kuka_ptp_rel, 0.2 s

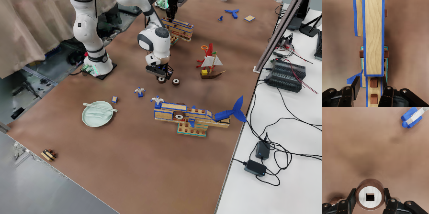R joints 33 11 -25 -144 15 151 82, 447 -457 61, -5 5 -100, -100 -6 5, 52. L joints -28 13 -36 -119 9 130 -65, 275 20 186, -1 -1 -100, -5 -100 1, 41. Camera 838 -1160 901, -28 50 -82, 88 48 -1

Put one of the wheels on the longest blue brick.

R: PTP_REL {A1 -0.80, A2 -2.59, A3 1.07, A4 2.98, A5 3.65, A6 -9.34, A7 3.35}
R: GRIP(11.3)
L: GRIP(41.5)
